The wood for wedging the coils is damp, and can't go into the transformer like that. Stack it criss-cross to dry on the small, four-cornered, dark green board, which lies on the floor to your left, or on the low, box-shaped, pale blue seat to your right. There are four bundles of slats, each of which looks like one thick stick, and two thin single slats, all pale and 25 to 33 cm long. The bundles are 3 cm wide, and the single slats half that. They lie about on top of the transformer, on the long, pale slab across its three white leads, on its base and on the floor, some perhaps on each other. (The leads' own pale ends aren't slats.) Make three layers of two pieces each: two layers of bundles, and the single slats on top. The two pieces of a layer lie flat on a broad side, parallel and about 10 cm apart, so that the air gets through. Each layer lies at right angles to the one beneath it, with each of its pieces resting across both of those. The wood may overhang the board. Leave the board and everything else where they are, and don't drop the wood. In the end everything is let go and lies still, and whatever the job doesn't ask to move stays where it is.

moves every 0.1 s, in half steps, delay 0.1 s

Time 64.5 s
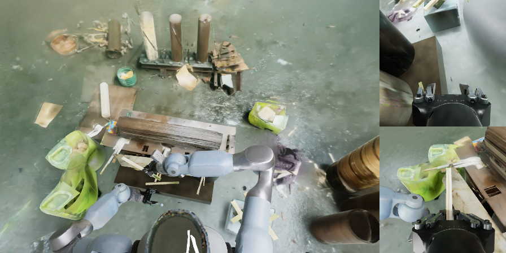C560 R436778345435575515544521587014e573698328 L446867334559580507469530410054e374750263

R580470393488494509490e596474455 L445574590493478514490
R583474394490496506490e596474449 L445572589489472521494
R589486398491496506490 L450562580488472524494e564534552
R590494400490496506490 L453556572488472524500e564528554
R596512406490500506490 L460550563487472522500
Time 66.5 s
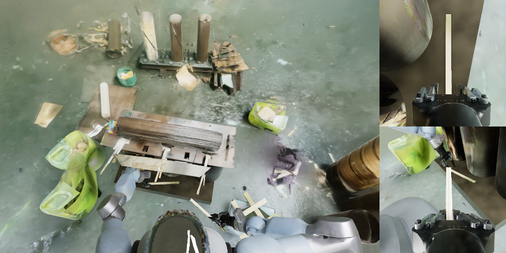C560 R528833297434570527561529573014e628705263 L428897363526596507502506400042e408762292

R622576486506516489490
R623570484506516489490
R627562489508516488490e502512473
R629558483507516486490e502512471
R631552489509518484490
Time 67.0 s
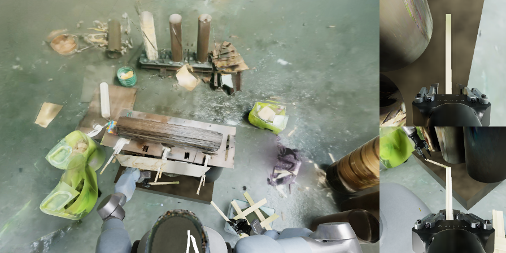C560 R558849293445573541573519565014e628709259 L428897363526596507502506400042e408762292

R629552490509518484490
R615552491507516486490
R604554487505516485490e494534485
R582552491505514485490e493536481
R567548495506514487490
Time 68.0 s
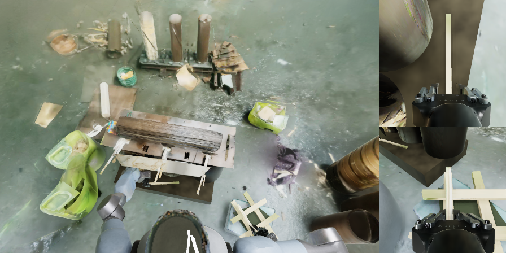C560 R590869290468577555587500550014e625721256 L428897363526596507502506400042e408762292

R502498506
R500498504
R500498506
R500498506
R500498504
hold
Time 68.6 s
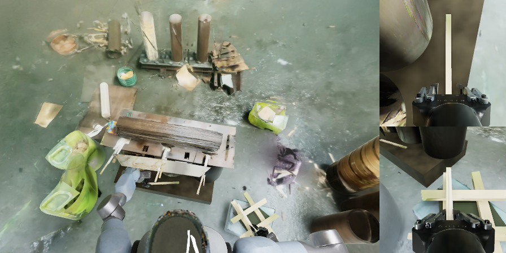C560 R591869290468577556587500550014e624722255 L428897363525596507502506400042e408762292

hold
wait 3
R499516498
R500532500
R500534500
R503530501e490528485
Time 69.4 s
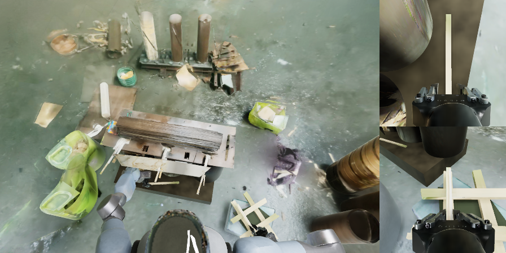C560 R590873290468577556587500550014e623725255 L428897363525596507502506400042e408762292

R504520500e494520479
R503512501
R503506501500502500528
R500504500500500500528
R500502500500500500523
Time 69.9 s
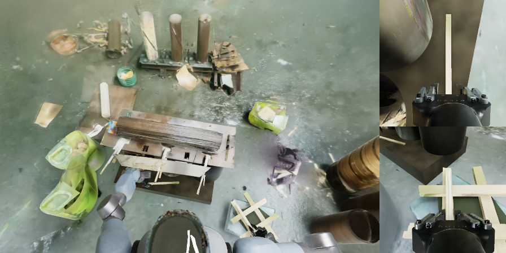C560 R591876291469577556587500549034e622728253 L428897363525596507502506400042e408762292

R500502500500500500507
hold
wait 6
L502504499
L506508498497498499500
L507510495
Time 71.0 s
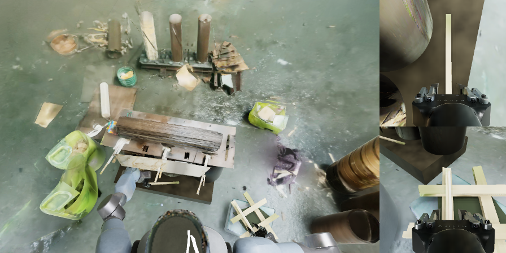C560 R591876291468577556587500549040e622728253 L429898363526596506502506400042e409762293

L503508497
L499510498
L500512500
L500514500
L497508499
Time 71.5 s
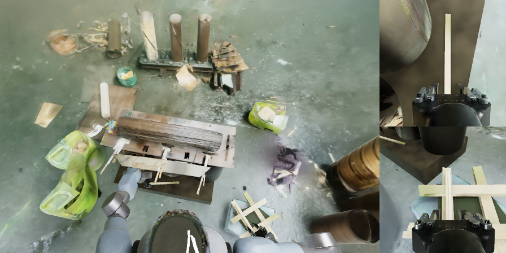C560 R591876291468577556587500549040e622728253 L430900363526596506503506400042e413762296

L495506498
L496504500
L497506499
L498506501
L497506499
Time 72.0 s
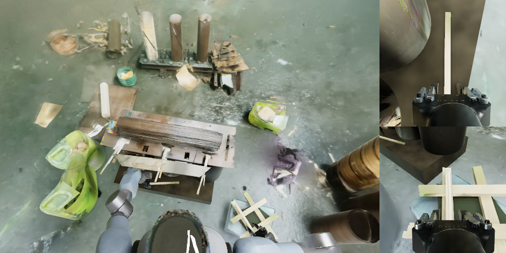C560 R591876291468577556587500549040e622728253 L430902363526596506503506400042e417762298

L496504500e509498507
L496504500
L497504499
L497506499e520494513
L495506498
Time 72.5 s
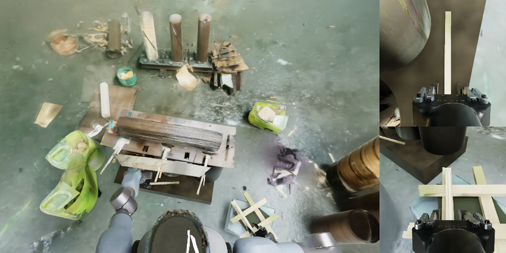C560 R591876291468577556587500549040e622728253 L430903363526596506502506400042e422761302

L500500500
L500500500
hold
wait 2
L500498500
L500498500500500500460
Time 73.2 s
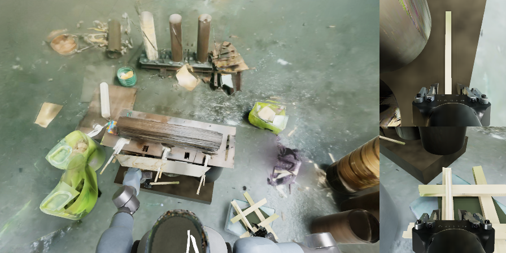C560 R591876291468577556587500549040e622728253 L430903363526596506503505400042e423760303

L500498500502500499460e474508482
L498500501502500499470e476508482
L500500496500502500487e496502495
L501500497498500501487
L504500499500500500487e500500500
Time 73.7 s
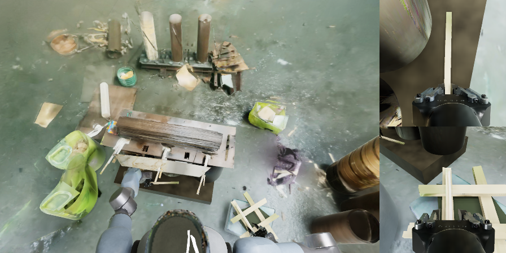C560 R591876291468577556587500549040e622728253 L430902364526596506503506400014e418761299

L501486497
L501470497e423512447
L504440505
L513418510
L513440510
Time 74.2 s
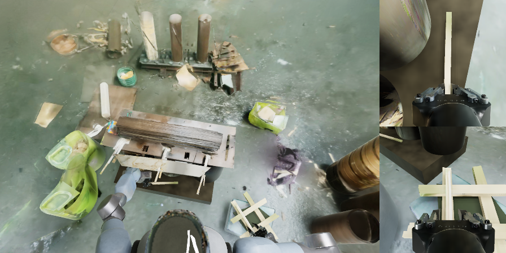C560 R591876291468577556587500549040e622728253 L428893362525597505503505400014e406762291

L513474506
L504496500
L496498501
L494498502
L497496503
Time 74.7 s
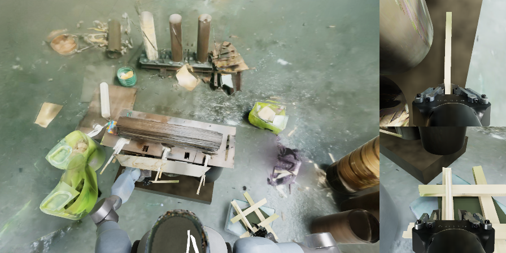C560 R591876291468577556587500549040e622728253 L430890363526596506502506400014e401761287

L497496503
hold
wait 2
R496488501502492499500 L504492499505506496490
R493474503501484497500 L507484497512512493490
R479464513500476496500 L528480483517520489490
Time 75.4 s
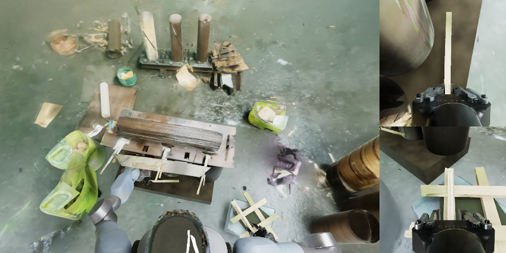C560 R590874290466577554584499554040e623726253 L430888364528595510499510401014e398761285

R461458522500472496500 L552478469520524486490
R430458534501466497500e515462494 L589482452518524486490
R415460540501464497500e510470494 L611490437513522490490
R400462550503466497500 L628496432510518492490
R393464551503466497500 L624498432506512493490
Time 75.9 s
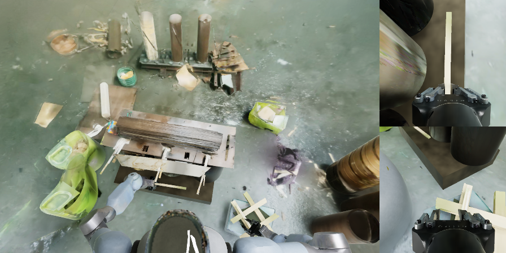C560 R573866296455580541563496577040e625719254 L450884353539590517484525405014e393763274

R386472556504470499500 L624500432505510496490
R387480557505474496500 L626500433503510497490
R385492556505476496500 L628498432499508503490e545532472
R386500556504478494500e478548521 L624498434496506506490e555534476
R391510556503480492500e472560522 L622494439494502507490
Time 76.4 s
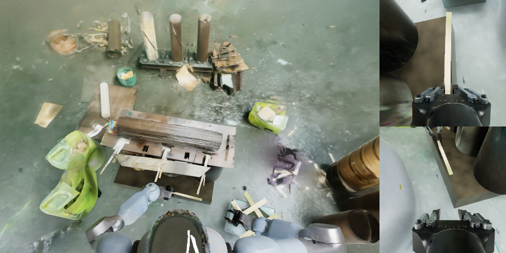C560 R546864307451582530542492590040e622724261 L479884338539591515477525406014e400768267

R393512555503482492500 L603496446495502509490
R406518550503484492500 L589494454497502508490
R417522550503486492500 L576494459497502508490
R439530541503486492500 L555494470498502507490
R452532536504488494500 L544494481
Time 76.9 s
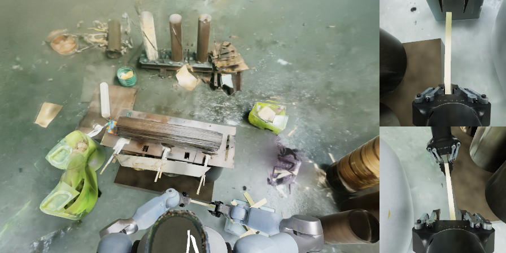C560 R522869318452584525528488595040e614738269 L499883327531594512475520405014e411773266

R481534523502492493500e471534514 L522498491
R493530514502494495500e480526504 L511500496
R504516509
R504506505
R504500505
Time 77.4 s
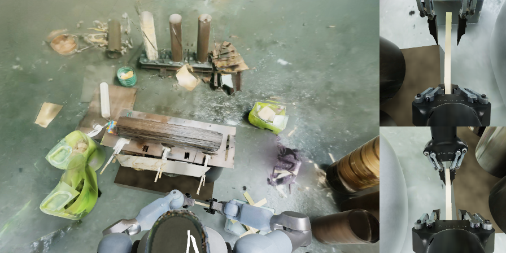C560 R519875321454585524523486596040e608744272 L501883327531594512475520405014e413774266

R501500504
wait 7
R501520502
R503540503499498498500
R505546502
R509542501
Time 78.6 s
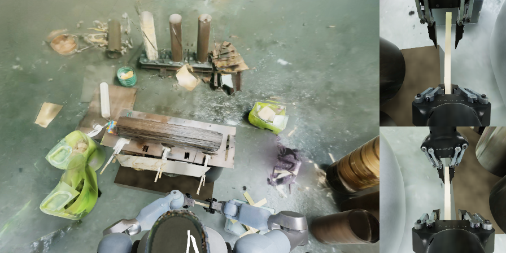C560 R519880323454586524523485596040e606746273 L502883326531594512475521405014e413774266

R507530497
R505518496
R503508497500500500460
R500504496500500500460
R500502496500500500471
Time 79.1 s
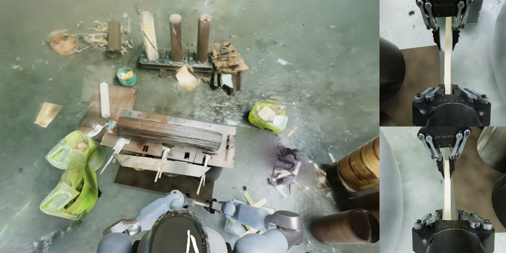C560 R520884322454586524523485596014e603749274 L502883327531594513475521405014e413774266

R500500500500500500487
R500500500500500500487
R502500499500500500487
L497500499498500501528
L497500499498500501528
L499500503500500500523
L501498502500500500507
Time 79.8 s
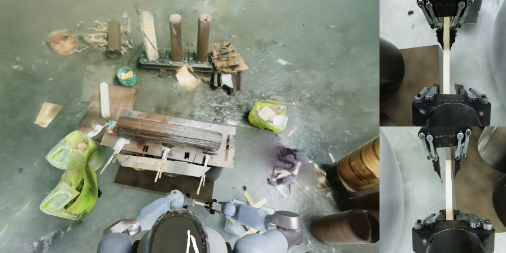C560 R520884322454586524523485596014e603749273 L501883326530595512475520405040e413774266

hold
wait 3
L499476496
L498454490
L500464494
L503486497
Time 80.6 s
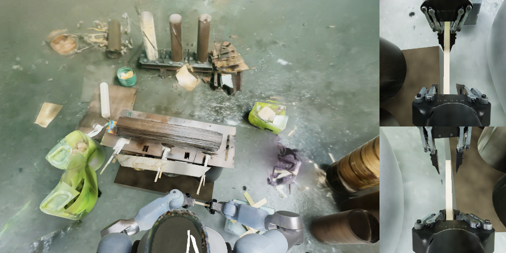C560 R520884322454586524523485596014e603749273 L502877325531594512475520405041e411773266

hold
L496502500
L496502500
L496502500
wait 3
R505498502493504498490 L488488498507498495500
R513494506485508495490 L480476497513498490500
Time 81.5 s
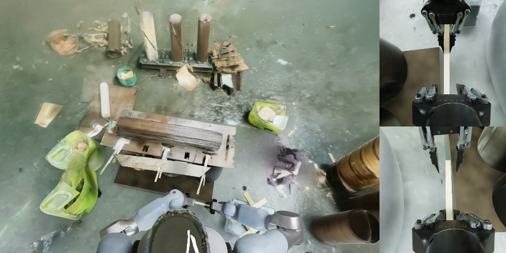C560 R520885321455587522524488596014e604748274 L501876326532594514475522406041e407772263

R521486515480514493490 L447476497516496487500
R524482518476518494490 L425476502519496484500
R539470517475522497490 L397492513519492484500
R555460515476528499490 L394504520518492484500e440466440
R572448508481532501490 L399518527515492490500e462476457
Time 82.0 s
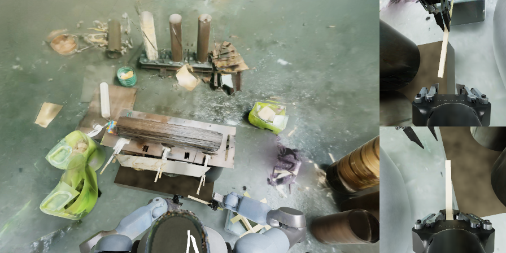C560 R530879324462592510541508591014e608743274 L482872328544585531483541410041e392766252

R574438501484534504490 L409528530512490493500
R588440489490534506490 L426530525509492494500
R594446482494534507490e552444430 L433528520507492495500
R607462473497530503490e546444426 L449522514503494497500
R606472469501524504490 L462518508502494499500
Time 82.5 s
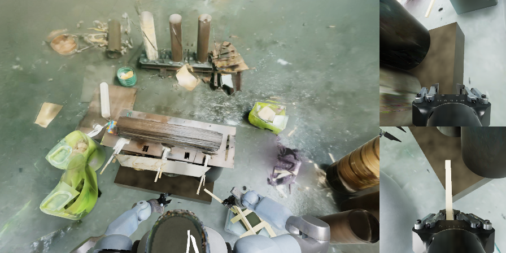C560 R554866322461591514566517573014e620729262 L465878334546579540491549413041e387763246

R611482465504520500490 L481506507
R616490461508520499490 L494502502
R614496461510518498490
R620504455507514495490
R621508457509514494490
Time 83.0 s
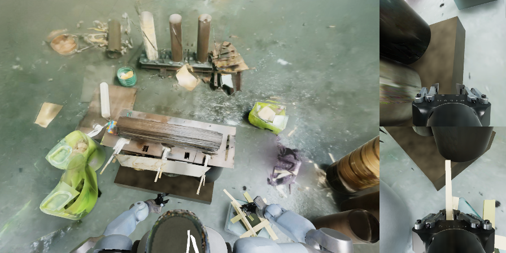C560 R582862314464589527577512563014e626717251 L462879334545579541492550414041e387763246

R620510455509514494490e506480467
R613518453509514494490e503492469
R604518463510514494490
R586524468508514493490
R571528474506512493490
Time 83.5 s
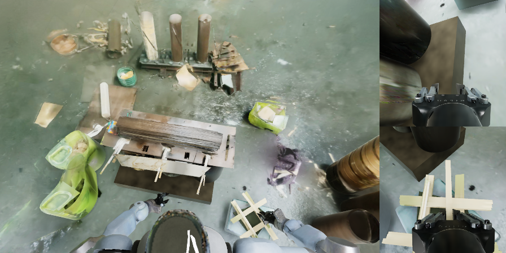C560 R608865306471587540584503554014e627714245 L462879335545579541492550414041e387763246

R539532480505508496490
R525534486503508497490
R508520493
R504508494
R503502497
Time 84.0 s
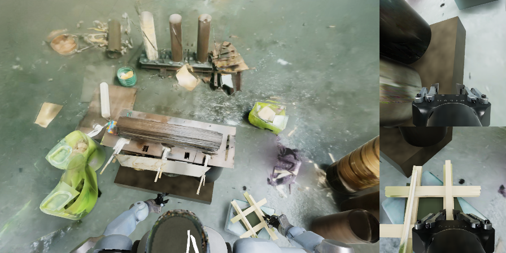C560 R614870303475586544587500549014e626719244 L462879335545579541492550414041e387763246

R503502497
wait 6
R500516500
R500530500503500501490
R498532501
R504530499
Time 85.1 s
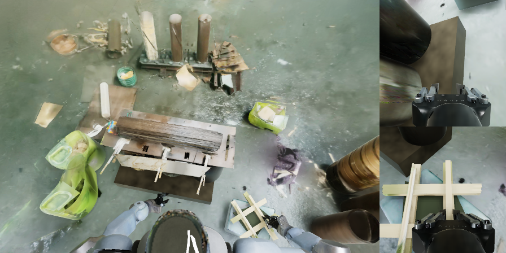C560 R614875303475586545587500549014e625722244 L462879335545579541492550414041e387763246

R504518500
R501510502
R501504502500498500528
R498502501500498500528
R499500503500498500523
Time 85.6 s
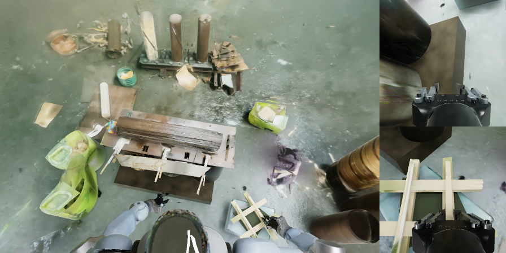C560 R614878303475586544587500549034e623725245 L462879335545579541492550414041e387763246

R499498503500498500507
hold
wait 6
R500480500
R500460500
R502436499500502500505
